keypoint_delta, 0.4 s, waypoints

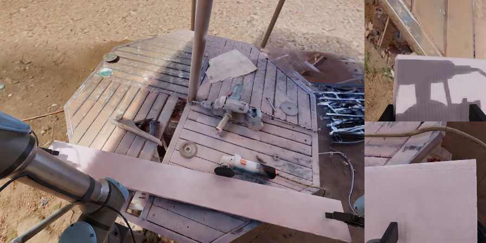R 634 867 69, -41 89 21, 88 45 -18, 88. L -647 862 358, 49 85 20, 87 -44 -23, 87. Camera 901, 0 84 54, 100 0 0

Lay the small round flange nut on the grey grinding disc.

R501502500500499499499499500 L499502501497502501504498499
